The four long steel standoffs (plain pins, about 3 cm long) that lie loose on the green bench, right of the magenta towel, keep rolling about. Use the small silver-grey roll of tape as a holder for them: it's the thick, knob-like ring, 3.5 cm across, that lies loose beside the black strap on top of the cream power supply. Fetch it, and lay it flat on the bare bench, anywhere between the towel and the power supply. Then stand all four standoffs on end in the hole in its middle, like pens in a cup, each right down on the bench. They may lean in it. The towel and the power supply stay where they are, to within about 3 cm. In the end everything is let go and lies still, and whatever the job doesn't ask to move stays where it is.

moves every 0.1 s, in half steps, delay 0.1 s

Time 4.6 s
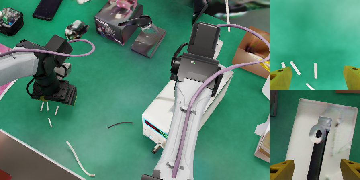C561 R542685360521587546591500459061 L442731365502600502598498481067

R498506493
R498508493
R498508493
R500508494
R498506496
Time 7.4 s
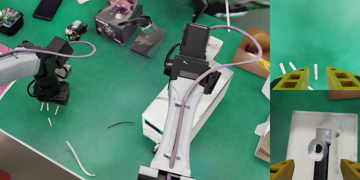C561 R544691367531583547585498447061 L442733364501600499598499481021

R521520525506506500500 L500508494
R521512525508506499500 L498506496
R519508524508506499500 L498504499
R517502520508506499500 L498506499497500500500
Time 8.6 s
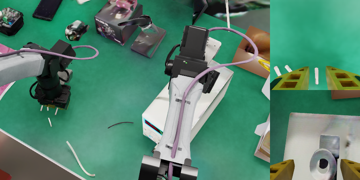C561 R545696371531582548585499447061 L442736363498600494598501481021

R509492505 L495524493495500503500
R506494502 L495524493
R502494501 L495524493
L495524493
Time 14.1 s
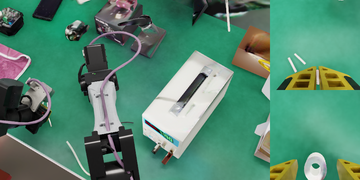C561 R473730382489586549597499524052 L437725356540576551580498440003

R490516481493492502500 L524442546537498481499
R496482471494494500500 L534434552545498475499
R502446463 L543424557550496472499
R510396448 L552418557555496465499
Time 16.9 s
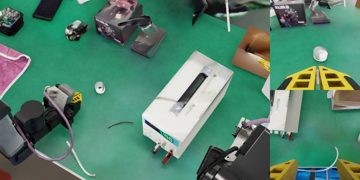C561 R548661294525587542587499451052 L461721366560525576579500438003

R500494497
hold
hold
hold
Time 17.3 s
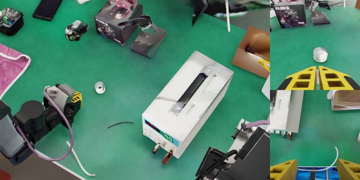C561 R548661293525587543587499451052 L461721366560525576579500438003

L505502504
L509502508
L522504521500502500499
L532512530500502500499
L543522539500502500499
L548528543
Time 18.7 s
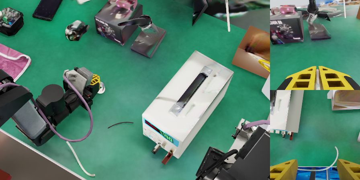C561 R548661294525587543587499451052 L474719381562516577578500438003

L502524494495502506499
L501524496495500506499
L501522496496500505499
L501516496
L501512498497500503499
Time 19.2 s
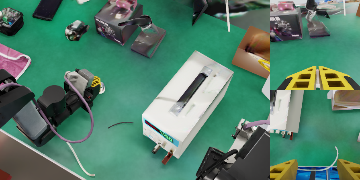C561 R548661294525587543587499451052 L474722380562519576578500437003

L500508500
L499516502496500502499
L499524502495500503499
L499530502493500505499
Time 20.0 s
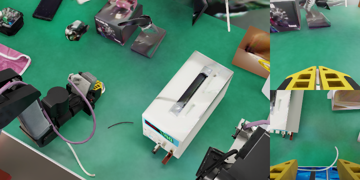C561 R548661294525587543587499451052 L475729380561525575578500437003

L497502503
L500494503
L500496503
L499496502
L497496503
L500496500
L500496500
L500496500
L500496500
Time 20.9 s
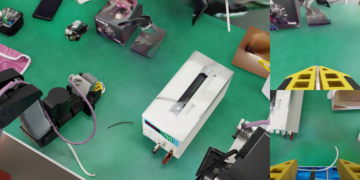C561 R548661294525587543587499451052 L475729380561525575578500437003

hold
hold
hold
hold
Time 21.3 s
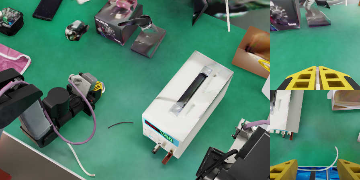C561 R548661294525587543587499451052 L475729380561524575578500437003

hold
L500500500499500502514
L500500500499500502512
L500502500499500502508
hold
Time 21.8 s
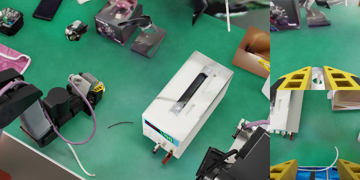C561 R548661294525587543587499451052 L475729380561524575578500437014

hold
hold
hold
hold
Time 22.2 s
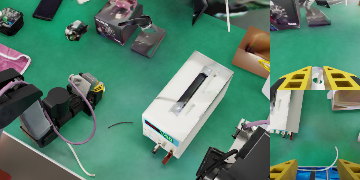C561 R548661294525587543587499451052 L475729380561525575578500437014

L500492500
L500486500
L500474500
L500462500
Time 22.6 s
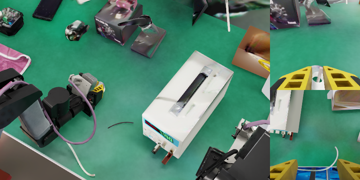C561 R548661294525587543587499451052 L475729380561526575578500437014

L496456499499496502500
L491460495496494505500
L476480485484484513500
L462500476472474521500
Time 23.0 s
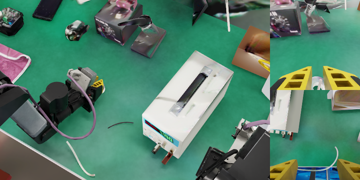C561 R548661294525587543587499451052 L475721380560526576578500438014

L442518464453458531507
L424530460439446538507
L402542452421434541500
L386548446410424542500
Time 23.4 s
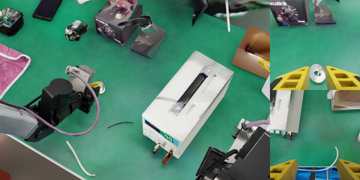C561 R548661294525587543587499451052 L470718375542548577588497453020

L371556430396418540500
L358562411385414537500
L354558400382414529500
L352550396381414520500
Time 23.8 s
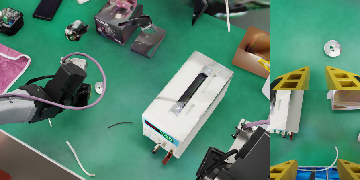C561 R548661294525587543587499451052 L458720370513582556599493487020

L366556395389424511500
L388558390398434503500
L419552400419450497500
L444544421438460493500
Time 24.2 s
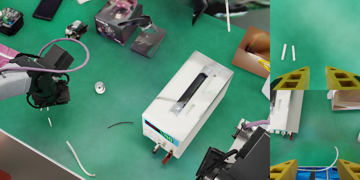C561 R548661294525587543587499451052 L440727360499599514597497526020

L468538445458474494500
L479538459473484495500
L484540463479490500500
L485536471485492503500
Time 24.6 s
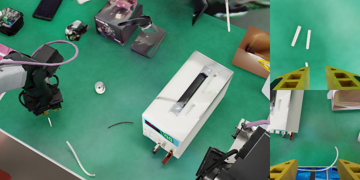C561 R548661294525587543587499451052 L438731355504600501594496535020

L486526483492494504500
L486520486493494505500
L485516487493494505500
L485514487492496506500
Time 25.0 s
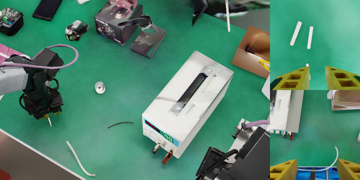C561 R548661294525587543587499451052 L438733355505600501593495535020

L484514484490496505500
L483512483490496505500
L483512483490496505500
L488508487493496505500
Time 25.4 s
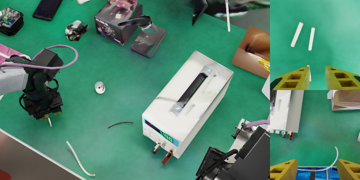C561 R548661294525587543587499451052 L437734355504600499593496537020

L493504489495498503500
L495500493
L497500495
hold
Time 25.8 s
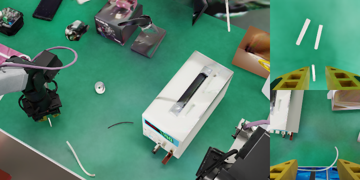C561 R548661294525587543587499451052 L437735353503600497593498537020

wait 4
L500502500
L498506499499500502500
L497512497495500503500
L494518498493498505500
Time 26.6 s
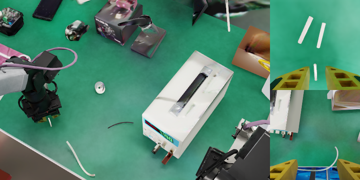C561 R548661294525587543587499451052 L436735353502600496593499538020

L493522496493498505500
L494518498493498505500
L493518496495498503500
L493518496495498503500
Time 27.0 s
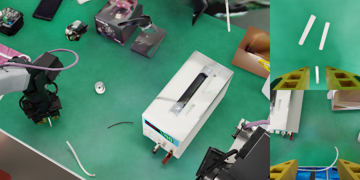C561 R548661294525587543587499451052 L436736352502600493593501538020

L493518499495498503480
L493518499496500505480
L488518493494500508494
L486518488494500508500
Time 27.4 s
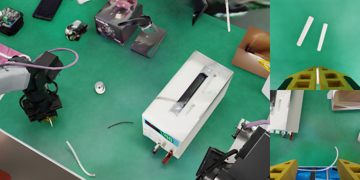C561 R548661294525587543587499451052 L436736352503600493592500538002

L483510483488500511500
L479500475484500513500
L482480490490502515499
L486458507497506516499
L507438548520514514499
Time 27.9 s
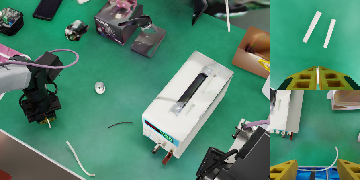C561 R548661294525587543587499451052 L434735351498599488592507538002

L527424580542524512499
L546426591562536510499
L560426593579548509499
L579422593595560502499
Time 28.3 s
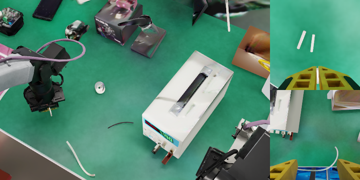C561 R548661294525587543587499451052 L439727360492599510596505526002

L590422589605568500499
L600414574614574492499
L615400571623578481499
L617378557628578466499
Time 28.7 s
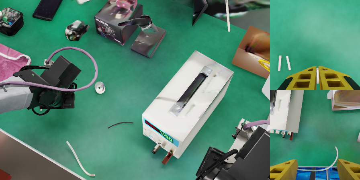C561 R548661294525587543587499451052 L450723364505586551599500490002

L619356548631576453499
L604354535623570447499
L590358521620568441499
L572394508601562449499
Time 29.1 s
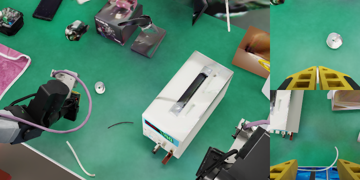C561 R548661294525587543587499451052 L459718366536555575591497459002

L554428501586556454499
L531470503561544468499
L519494505545534478499
L520476507537524481499
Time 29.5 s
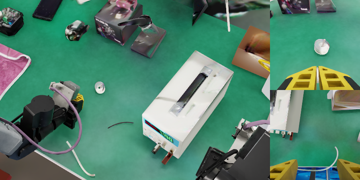C561 R548661294525587543587499451052 L460728365553541574582498443002

L528448513533518483499
L530428514532512480499
L522438514526508485499
L518448510522506487499
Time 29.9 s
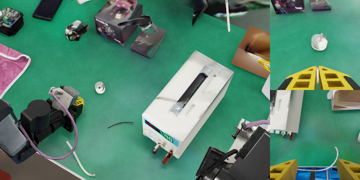C561 R548661294525587543587499451052 L462727366558535574579499439002

L516456509519506490499
L516458509518506491499
L515460507518506491499
L512464507515506492499
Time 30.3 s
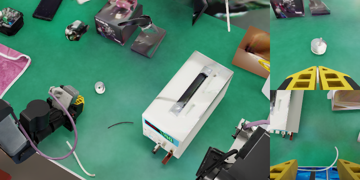C561 R548661294525587543587499451052 L462725366559532574578500438002

L510468506512504492499
L508478506508502494499
L503486505
L502492504
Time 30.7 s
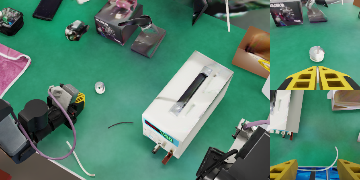C561 R548661294525587543587499451052 L463722366561526575577500436002

L500498503
hold
hold
hold
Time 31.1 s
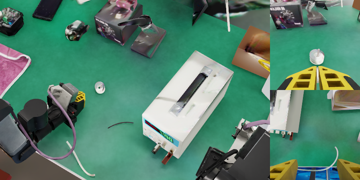C561 R548661294525587543587499451052 L464721367561525575577500437002

hold
L503504505502500504499
L506504508505502510499
L516508521516504521499
L522512529524508531499
L532520540532510543499
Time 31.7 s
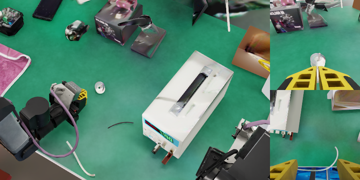C561 R548661294525587543587499451052 L466721370562524575576509435002

L536520544540512549499
L535518542541512550499
L532518537540514549499
L522516524532510540499
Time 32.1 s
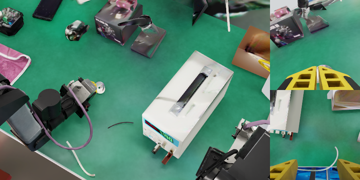C561 R548661294525587543587499451052 L472723378562522575566537435002

L516514516524508531499
L506512505512504520499
L502508501505502512499
L500504500502500507499
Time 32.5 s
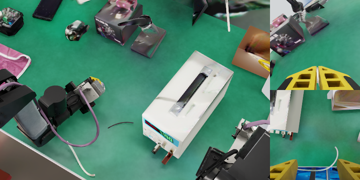C561 R548661294525587543587499451052 L474724380562521575559550437002

L501504498
L501506498
L500506500
L500506497
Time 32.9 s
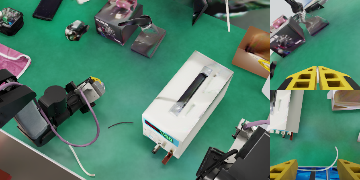C561 R548661294525587543587499451052 L474724380562521575558552437002

L500504497
L501504498488496490499
L501502498480494478499
L501498498459486452499
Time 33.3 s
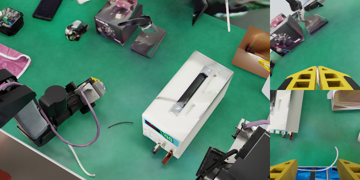C561 R548661294525587543587499451052 L474725380562523575560548436002

L501496498443480428499
L501494498444480427499
L501492498449482433499
L501496498465488455499
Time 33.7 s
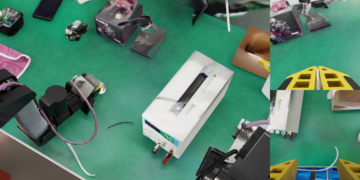C561 R548661294525587543587499451052 L474725380561523576575513435002

L501498498479492472499
L501502498489496485499
L503508500494498492499
L503512500497500497499
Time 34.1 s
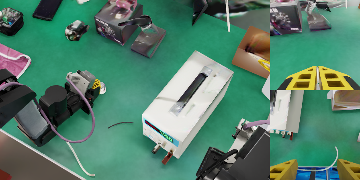C561 R548661294525587543587499451052 L474725380561523576578501437002

L504516498
L501516496496500502499
L500518494
L498518496495500503499
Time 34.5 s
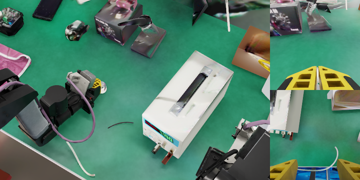C561 R548661294525587543587499451052 L474725381561522576578501437002

L500518494
L500518494495502503499
L498518496
L498518496495500503499
L498518496
L497518495
L497516495
L497516495495500503499
L498516493495502503499
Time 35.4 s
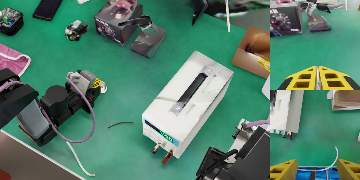C561 R548661294525587543587499451052 L474725381561522576578500437002

L497516495495502503499
L497516495495500503499
L497516495495500503499
L495516496495500503499
L497516495
L495514496
L495514496
L495514496
L498512496
L498512496
L498512496
L498512496
L498512496
L497512497
L497512497
L498510496
L498510496
L498510496
L498512496501502508499
L498512496504502511499
L498512496509504518499
L497514497513506522499
L497514497506502515499
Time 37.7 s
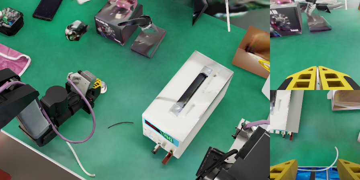C561 R548661294525587543587499451052 L475725381561521576577505436002

L496514499499500507499
L496516499485494490499
L496516499472490477499
L497516497474490478499
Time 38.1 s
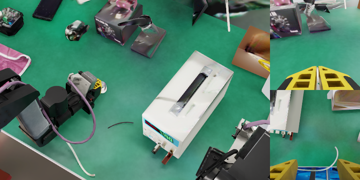C561 R548661294525587543587499451052 L474725381561521576578501437002

L497516497479494485499
L498516496490500499499
L500514494501504511499
L500514494506506515499
